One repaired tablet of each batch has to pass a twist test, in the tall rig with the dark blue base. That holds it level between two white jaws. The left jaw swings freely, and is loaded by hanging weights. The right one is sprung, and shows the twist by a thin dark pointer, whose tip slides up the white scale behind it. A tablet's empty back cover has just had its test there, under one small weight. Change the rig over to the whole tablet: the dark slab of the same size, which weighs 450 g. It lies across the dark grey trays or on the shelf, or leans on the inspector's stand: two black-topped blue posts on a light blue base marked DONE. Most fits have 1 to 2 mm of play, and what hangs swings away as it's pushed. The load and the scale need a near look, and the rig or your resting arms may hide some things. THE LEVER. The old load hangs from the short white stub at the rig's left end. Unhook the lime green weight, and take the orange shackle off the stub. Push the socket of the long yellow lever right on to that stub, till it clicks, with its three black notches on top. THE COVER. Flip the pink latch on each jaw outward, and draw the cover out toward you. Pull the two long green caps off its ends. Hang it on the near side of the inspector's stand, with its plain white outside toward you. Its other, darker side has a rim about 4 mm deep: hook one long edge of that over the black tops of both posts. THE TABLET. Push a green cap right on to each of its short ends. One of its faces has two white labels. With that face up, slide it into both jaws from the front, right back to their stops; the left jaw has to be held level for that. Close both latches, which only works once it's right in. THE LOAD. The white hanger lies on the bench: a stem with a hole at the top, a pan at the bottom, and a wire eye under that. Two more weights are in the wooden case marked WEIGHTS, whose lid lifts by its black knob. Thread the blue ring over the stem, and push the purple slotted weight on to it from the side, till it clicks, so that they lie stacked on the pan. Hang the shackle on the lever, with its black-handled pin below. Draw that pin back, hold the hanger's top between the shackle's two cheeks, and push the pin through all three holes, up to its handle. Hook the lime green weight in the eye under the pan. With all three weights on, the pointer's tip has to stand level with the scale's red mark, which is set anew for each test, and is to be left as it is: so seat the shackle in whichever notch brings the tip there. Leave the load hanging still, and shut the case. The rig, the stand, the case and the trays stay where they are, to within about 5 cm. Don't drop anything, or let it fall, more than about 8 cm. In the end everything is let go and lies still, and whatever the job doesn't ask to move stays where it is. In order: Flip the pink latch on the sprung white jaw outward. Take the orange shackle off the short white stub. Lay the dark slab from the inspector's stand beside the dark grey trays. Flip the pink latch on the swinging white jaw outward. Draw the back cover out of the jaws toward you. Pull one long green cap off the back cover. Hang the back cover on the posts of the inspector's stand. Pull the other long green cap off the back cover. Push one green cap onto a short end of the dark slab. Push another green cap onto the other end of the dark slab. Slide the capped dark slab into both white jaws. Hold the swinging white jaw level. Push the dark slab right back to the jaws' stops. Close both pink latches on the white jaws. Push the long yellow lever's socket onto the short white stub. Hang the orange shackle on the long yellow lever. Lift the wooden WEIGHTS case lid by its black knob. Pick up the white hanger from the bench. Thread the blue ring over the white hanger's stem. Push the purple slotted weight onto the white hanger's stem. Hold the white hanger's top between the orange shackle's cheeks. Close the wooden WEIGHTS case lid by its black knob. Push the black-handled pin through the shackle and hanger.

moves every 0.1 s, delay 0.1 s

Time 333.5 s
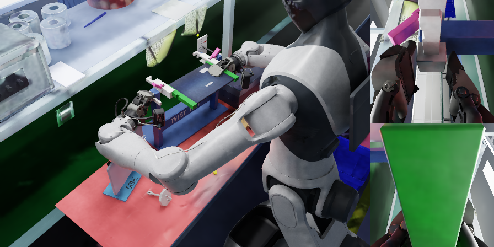C544 R523711536429496430503400503009e645710561 L463711507546500589500600500030e489687398

hold
hold
R500500501500500500529
R500500501500500500529
R500500501500501500521
R500502500500501500505
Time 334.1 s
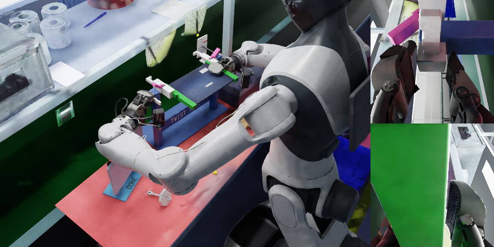C544 R523711536429496429503400503032e644710561 L463711507546500589500600500030e489687398

R501502500
R501502500
R500502500
R500502500
hold
R506502501500501499500
R512502503500503499500
R515501504500504499500
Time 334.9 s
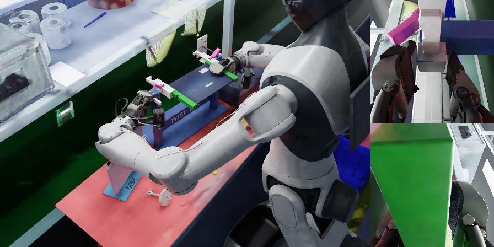C544 R525711536428496430503400503036e646709561 L463711507546500589500600500030e489687398

R515501504501504499500
R509500503
R507500498500503500500
R508500493500505500500
R511501490500506499500
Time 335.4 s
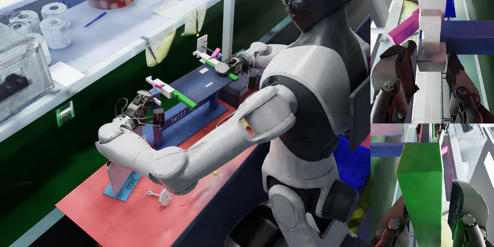C544 R530712536424497435502400502036e655707560 L463711507546500589500600500030e489687398

R511501490500506499500
R512501489501505499500
R511502489501505499500
R511501490500506499500
R511502490500507499500
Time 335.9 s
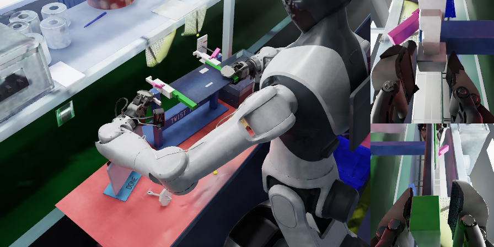C544 R534712531417498444501400501036e665704558 L463711507546500589500600500030e489687398

R511502489501506499500
R511502488501506499500
R510501489500506499500
R508501491500505499500
R502501491500508499500
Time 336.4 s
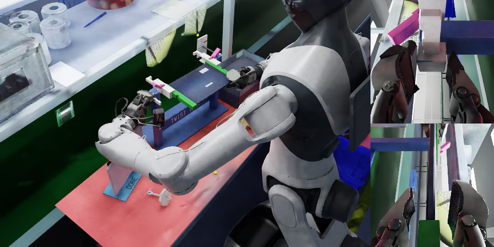C544 R539713526411500454500400500036e673699556 L463711507546500589499600500030e489687398

R496500489500512499500
R496500487499510500500 Le498495499
R494499487499510500500e501517484 Le498495499
R490500489499512500500
R490497489498511501500
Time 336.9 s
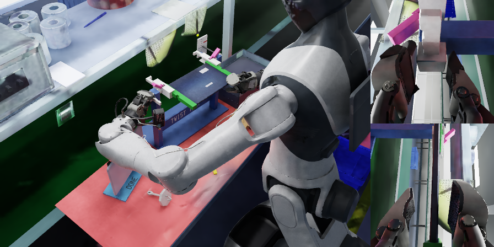C544 R536713522404502472499400499036e675702551 L463711507546500589500600500030e488686398

R489498493498508500500 L500500500500500500519
R486498497499507500500 L500500500500500500519
R484497500499508501500 L500500500500500500515
R484498500499508501500
R486499499499506501500
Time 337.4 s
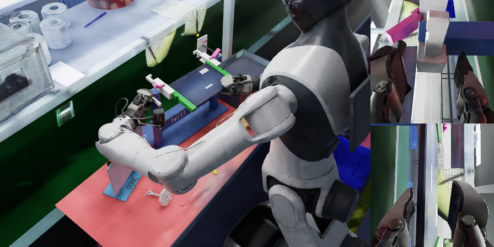C544 R530713520401501488499400500036e671712544 L464712507546500589500600500048e488686398

R486496500499506501482
R485495501500507500482
R485493501499506501489
R485492501499506501500
R487493501500505501500
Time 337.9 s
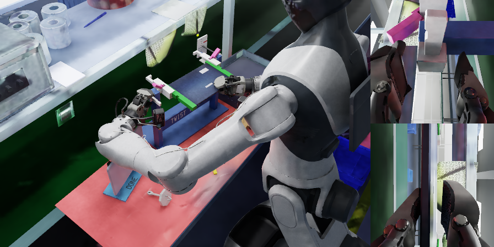C544 R523712521400502499498400500019e664720539 L464711507546500589500600500048e488686398

R493494499 L499500494
R497496500 L498500488
R499497500e497498507 L498501485
R499497500e497497509 L498501485
R500497500 L498501485
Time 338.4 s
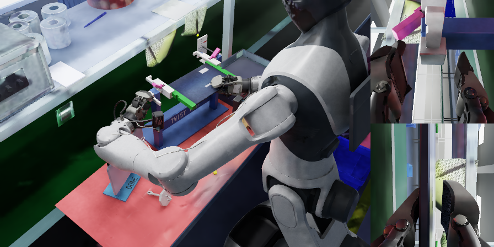C544 R521711521400501503499400501019e661722538 L463711503546500589499600500048e489685396

R500497500 L497501485
R500497500 L498501488
R500498500 L503501490499501500500
L510501491
L513501491500502500500
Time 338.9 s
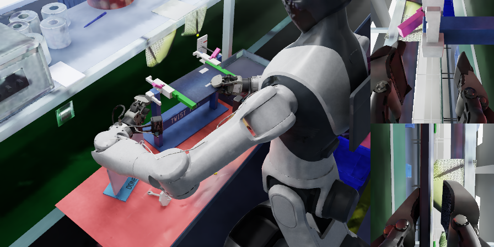C544 R521711521400500502500400500019e660721539 L463711497547500588499600500048e490683392

L513502491
Re498497507 L512501491500502500500
Re498497507 L512501491
L513500491500502500500
L509501494
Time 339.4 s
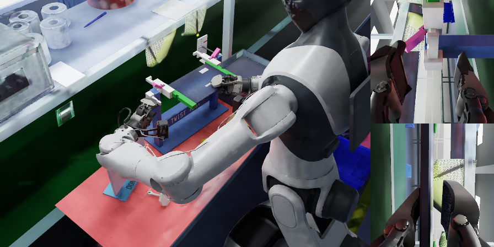C544 R521711521400500502500400500019e660721540 L468711493549500587499600500048e491680388

L508501494
L511501492500502500500
L513501491
L513501491
L513502491499502499500
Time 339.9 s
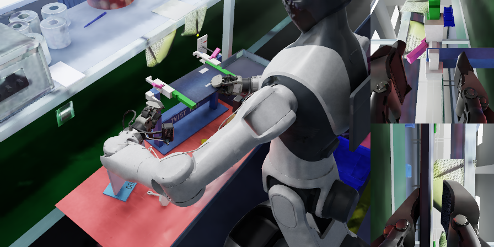C544 R521711521400500502500400500019e660720541 L474711489551500586498600501048e492677383

L514503491
L514502491
Re498498505 L509502494499501500500
Re498498506 L509502495499502500500
L512501494
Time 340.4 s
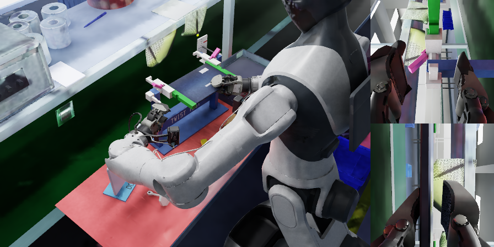C544 R521711521400500502500400500019e660720541 L479711485553500585499600500048e494673380

L515502493500503499500
L514503493
L515502493500502500500
L514502493499502500500
L514502493
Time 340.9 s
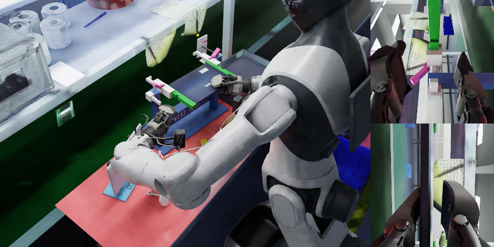C544 R521711521400500502500400500019e660720542 L486711482556500583499600501048e494670378

L509502496
L510502497499502499500
L513502497500503500500
L516502496500503500500
L516502496499503500500
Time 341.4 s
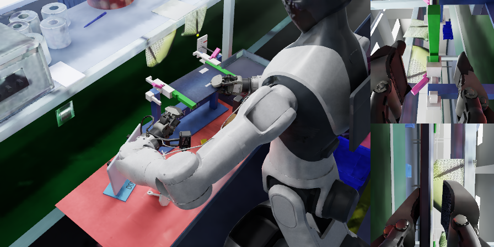C544 R521711521400500502500400500019e660720542 L491711480559500581499600501048e495668376

L516502497
L516502497500502500500
L516503496500503499500
L510502497
L510502499499502500500
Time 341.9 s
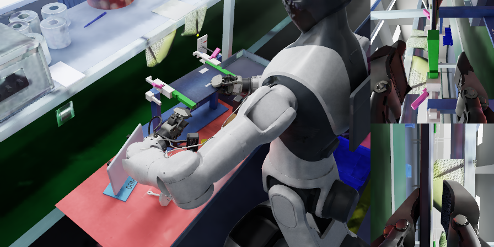C544 R521711521400500502500400500019e660720542 L499711479562500579499600501048e496666375

L513502501
L516502502500503500500
L516502502500503499500
L516501502500503499500
L516502502
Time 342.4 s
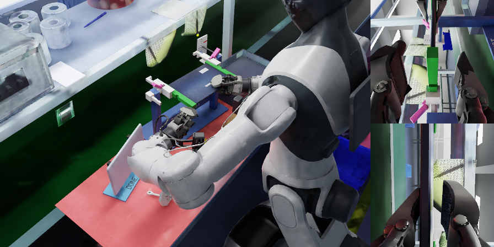C544 R521711521400500502500400500019e660720542 L505712480565500576499600501048e496665375

Re498498505 L514502502499502500500
Re498498505 L510502501
L507501504500501500460
L506501506500501500460
L506501507500501499465
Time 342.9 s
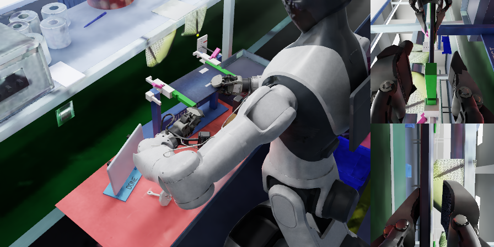C544 R521711521400500502500400500019e659719543 L510712481566501575499600500035e496665375

L505500507500501500485
L505500507
L504499507
L504499506
L504499505
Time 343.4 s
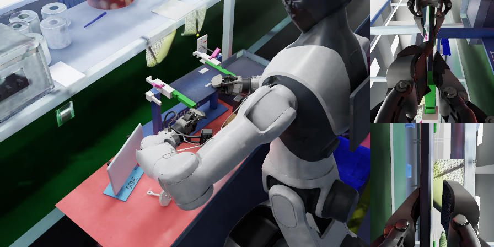C544 R521711521400500502500400500019e659719543 L512713484567501574499600500000e495668376

L503500505
L503500505
L502500504
L503499504
L503499504
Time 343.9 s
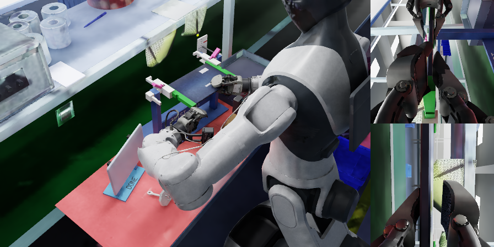C544 R521711521400500502500400500019e659719543 L513713486567501574499600500000e495669376

L503499504
L502500504
L502500504
L503499504
L503499504
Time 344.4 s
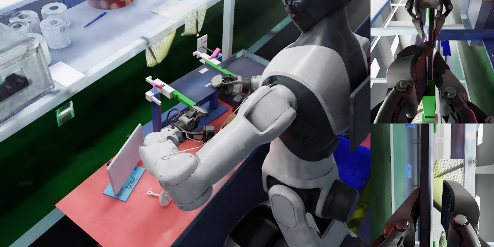C544 R521711521400500502500400500019e659719543 L514713488567501574499600500000e495670377

L503500504
L502500503
L501499502
hold
hold
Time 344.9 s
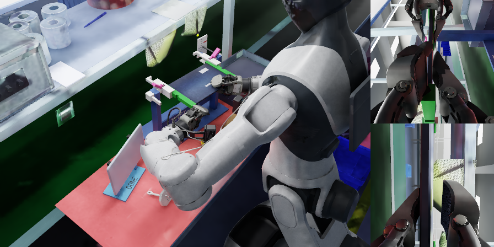C544 R521711521400500502500400500019e659719543 L515713489567501574499600500000e495671377

hold
R497500503 L498500504
R495500506 L495500506
R496500505 L495500504
R495499505 L495500504
R493499506 L494500506
R492499508 L493499507
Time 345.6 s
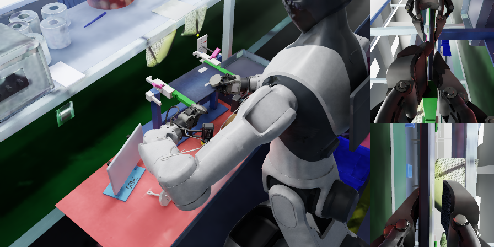C544 R519711523400501502499400500019e658719544 L513713491567501574499600500000e494673379

R493499508 L492499507
R495499505 L495499505
R495500505 L495499505
R494500506 L494500506
R496500505 L495500505
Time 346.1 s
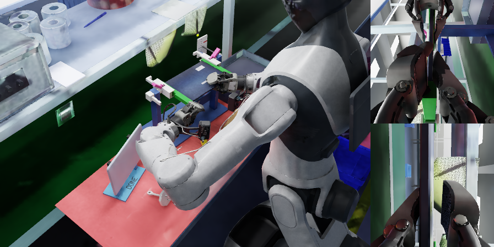C544 R517711526400500502500400500019e656720545 L511713494567501574499600500000e494676381

R495500505 L494500505
R494501506 L493500506
R495500505 L495499504
R495500505 L495499504
R494501507 L494500506
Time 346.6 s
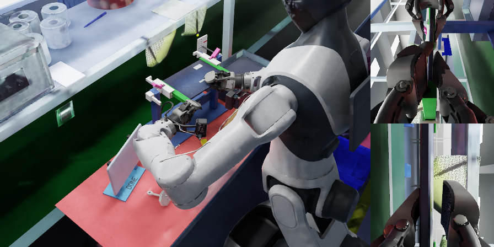C544 R514711528400500502500400500019e654720545 L509713496567501574499600500000e493678383

R493501508 L492500508
R493501508 L492500507
R495501505 L495499504
R496501505 L495499504
R495501506 L495500505
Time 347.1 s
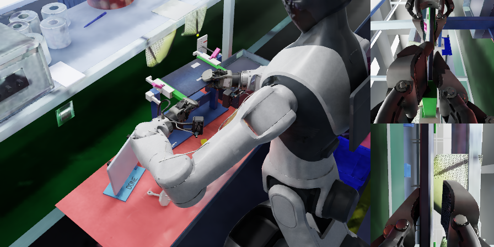C544 R512711531400500502500400500019e652720546 L506712499567501574499600500000e492680385

R495501506 L495500505
R495501505 L495500504
R496502505 L495500504
R496502505 L495500504
R496501504 L496500503
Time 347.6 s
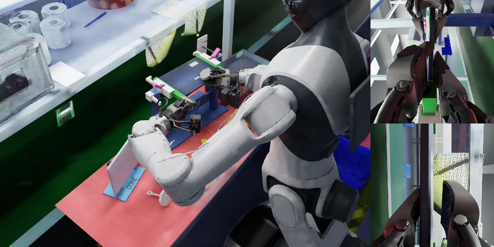C544 R510711533400500502500400500019e651720547 L504712501567501574499600500000e492682387

R497501504 L496500503
R497502504 L497500503
R497502504 L497500503
R497502504 L496500503
R496502504 L496500503
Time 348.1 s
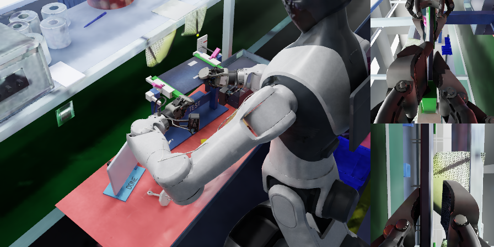C544 R509711534400500502500400500019e650720547 L503712503567501574499600500000e491683389

R497502503 L497500502
R498502503 L498500502
R498502504 L497500503
R497502504 L497500503
R496502504 L496500503
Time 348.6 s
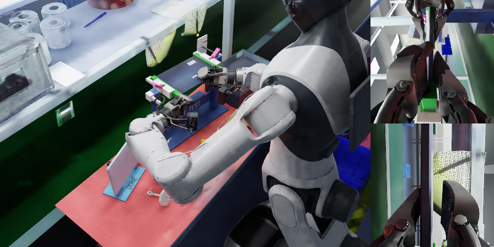C544 R508711535400500502500400500019e649720547 L502712504567501574499600500000e491684390

R496502504 L495500503
R497502505 L495500503
R500500500500500500500 L500500500500500500500
hold
hold
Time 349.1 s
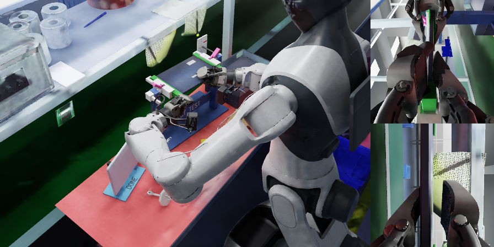C544 R507711535400500501500400501019e648720547 L502712504568501573499600500000e491685391

R499501502
R499501502
R499502503 L497501501
R498502504 L496501502
R498502505 L495501503
R497503506500502499500 L493500503500498500500
R497503508 L492500504
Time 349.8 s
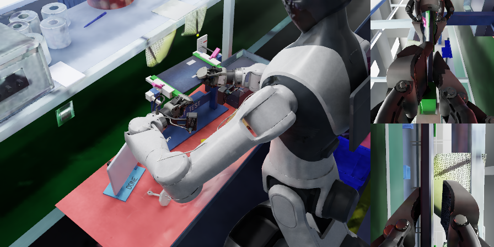C544 R507711535400500501500400500019e648720547 L502713504569501572499600500000e491685391

R497503508 L492500504
R498503507 L493500503
R499502506 L493499503
R499502506 L494499502
R499502506 L494500502
R499502506 L494500502
R499502506 L494499502
R499502506 L494499502
R499502506 L494500502
R499502506 L494500502
R499502506 L494499502
R501503504501502499515 L496499500
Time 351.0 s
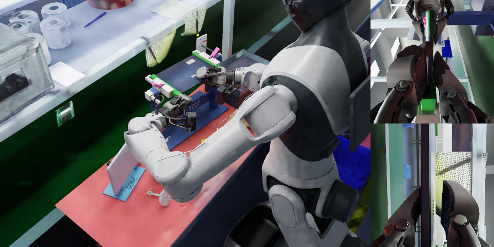C544 R507711536400500501500400501019e648720547 L501713505569501572499600500000e491685392

R503504501501502499515 L498500497
R509504500500501499510 L498500498
R513504500 L496500500
R515503498 L497499501
R515503497 L497500501
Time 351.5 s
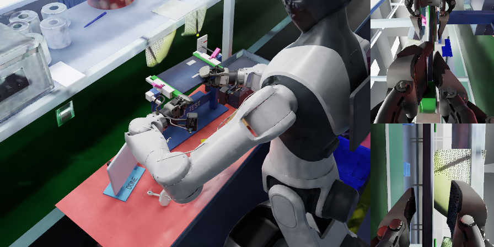C544 R510711535400500503500400500034e651720547 L502713504568501573499600500000e491685391

R515503497 L497500501
R515504497 L497500501
R516504497 L497500501
R515503497 L497500501
R514500497500499498500 L495497496
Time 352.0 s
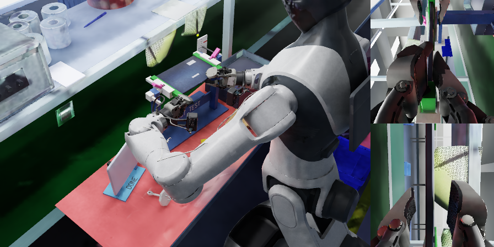C544 R517711534400500503500400500034e658717547 L502713504568501573499600500000e491685391

R513497498499497498500 L493493491500501502500
R512496499499496498500 L492491488500502503500
R512496499499496498500 L494491488500503503500
R512496499499497498500 L495492488500503503500
R512496499499497498500 L495492489500503503500
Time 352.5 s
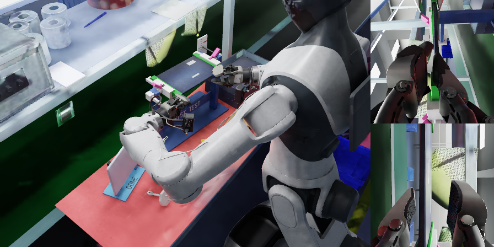C544 R523708533400502498498400502034e664712550 L499709500570503571496600500000e491681389

R508499499499497498500 L497495493
R505498500499497498500 L493496497500500501500
R504495500498496497500 L489496497500499500500
R503493501499495497500 L485496497500498501500
R503491502499495498500 L485497497
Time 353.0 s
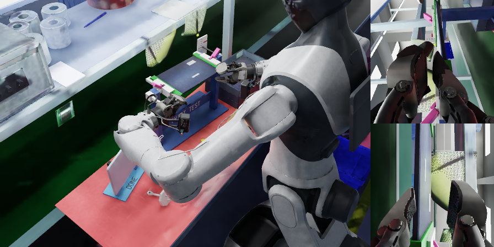C544 R526706532400505492495400505034e667708552 L495707497570504571494600500000e490680388

R503492503499495498500 L486496498500498501500
R504492502499495498500 L486495499
R504493502499495497500 L487496498500499501500
R504494504499495497500 L486496500500498501500
R505495508500495498500 L486497501500497500500
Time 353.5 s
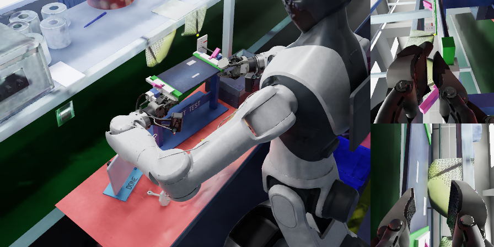C544 R528701533402508482491401508034e669703556 L487705496567506574492600499000e490679388

R505497510500495498500 L486498502500496500500
R505497510500496498500 L487499502499496500500
R505497510501496497500 L486498502499497500500
R506497509500495497500 L485498502500497500500
R505496510500495498500 L486498503500497500500
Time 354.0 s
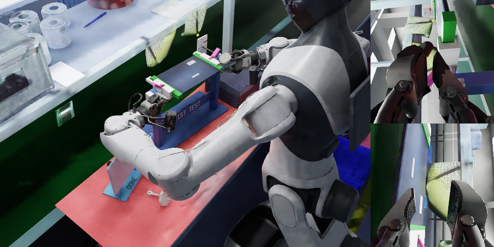C544 R531698536404510473487401508034e670697559 L480705497562507578492600498000e490679389

R503499507501497498500 L493499502
R503502509 L494498503499498501500
R505504511501497499500 L492499504497498501500
R507505515502497498500 L491498504497498501500
R506505517502497498500 L490498504498497501500
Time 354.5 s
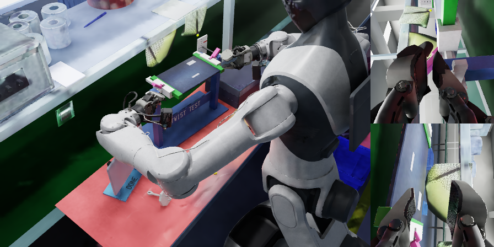C544 R533698540406512467485401506034e672693561 L475704499558510581491599494000e489679390

R506503515502497499500e503495501 L491499505497497501500
R506504516501498499500 L490500505497498501500
R506505515501497499500 L490499504497498502500
R506505514501497498500 L492500504497498501500
R505504514502498499500 L493500504497498501500
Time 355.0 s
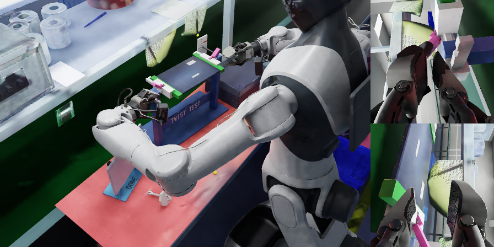C544 R536699547409514462483401503034e673690562 L469704501553515583490599489000e488678391

R505505514502499499500 L493500504497498501500
R505506515502499499500 L494500505497499501500
R505506515502498499500 L494500505496499501500
R505506515502498499500 L494500506496499501500
R505506515502498499500 L494500506497498502500
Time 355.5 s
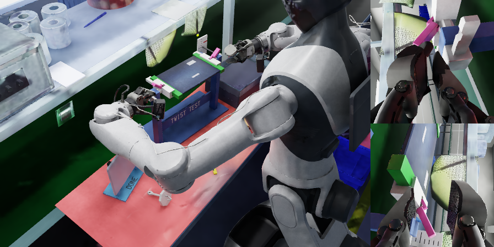C544 R539701554410516459483402499034e673688563 L465704504550521584488598482000e487677393

R506506514502498499500 L494500505497498502500
R505506514502499500500 L496500504496499501500
R504506514502499499500 L498499503
R504506514
R503505515501500499500
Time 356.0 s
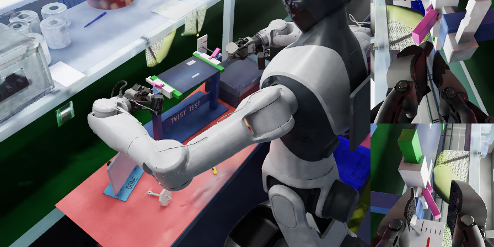C544 R541703561411518457482402494034e673688563 L462703506547526584487596477000e486676394

R503505514502500499500 L501502500
R503505514 L501502500
R503504513501500499500
R503505513
R503504511501500499500
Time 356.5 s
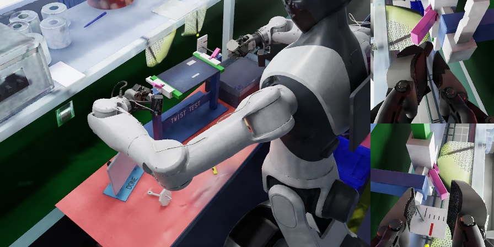C544 R543704567411520458481402492034e672687564 L462703506547527584487596477000e486676394

R502504508
R500502507500501498500
R498501508500502498500
R498500508500503499500
R498501507500503499500
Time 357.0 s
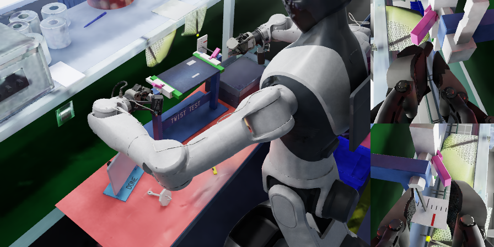C544 R543705572411522460480403490034e671687564 L462704506547527584487596477000e486677394

R499501506500502498500
R499500506500502498500
R499500506
R499500505500502499500 Le499495499
R499500505 Le499495499
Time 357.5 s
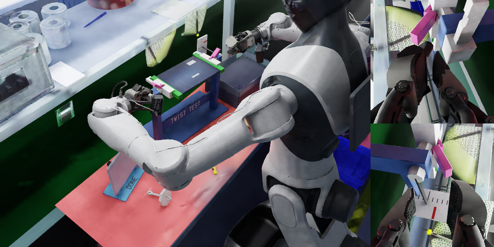C544 R542705575410524464478403491034e671687565 L463704506547526584487596477000e486676394

R499500504500502499500
R499500504
R500500503500502499500
R500500504
R500501504e499503499
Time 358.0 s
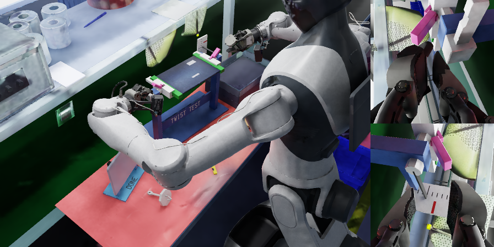C544 R542704577409525467477403491034e671687565 L462704506547527584487596477000e486676394

R500501504499502499500
R499500503
R500501502499501499500
R500501504500501499500
R499501503
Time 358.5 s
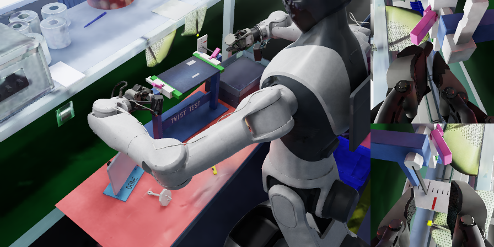C544 R541704579408526469476403492034e671687565 L462704506547527584487596477000e486675394

R500501502
hold
hold
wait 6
R497500497500501499475 L503500502
R494500495500500500475 L505499504
